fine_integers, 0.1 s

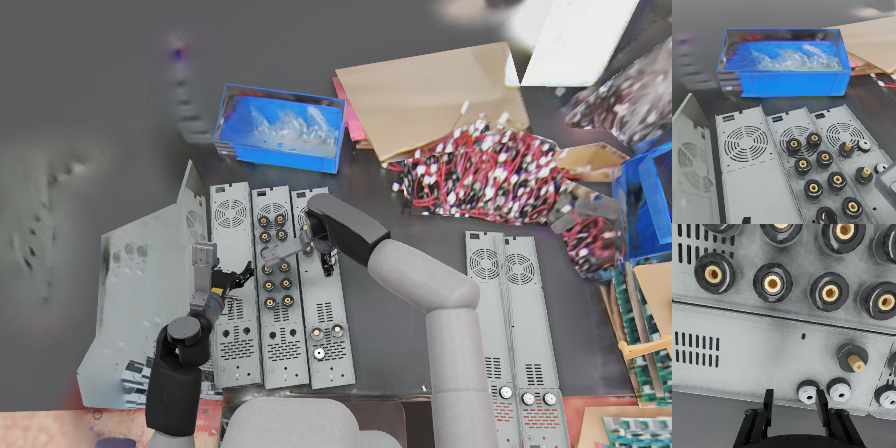R 494 5 62, 0 2 -100, 97 25 0, 39. L 460 216 157, 79 -13 -60, -15 -99 1, 70. Camera 71 -45 1245, 41 2 -91, -1 -100 -2
49439,459,6233,-19087,-24751,-197,3936,46048,21560,15672,27333,-2028,13690,7040

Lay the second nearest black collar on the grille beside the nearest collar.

50138,800,6156,-19054,-24858,-67,3837,46048,21560,15672,27333,-2028,13689,7040
